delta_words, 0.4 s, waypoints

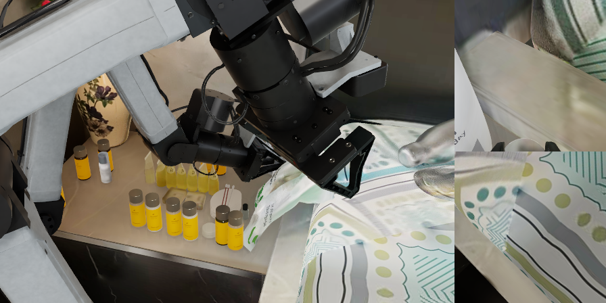R 95 300 461, 44 86 27, 52 0 -85, 98. L 96 549 849, 85 40 35, 37 3 -93, 19. Camera 615, 0 53 85, 100 0 0

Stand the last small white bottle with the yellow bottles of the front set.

R tipaway 0 open 1 L left 59 up 69 near 19 tipaway 2 ccw 26 tipright 1 close 12
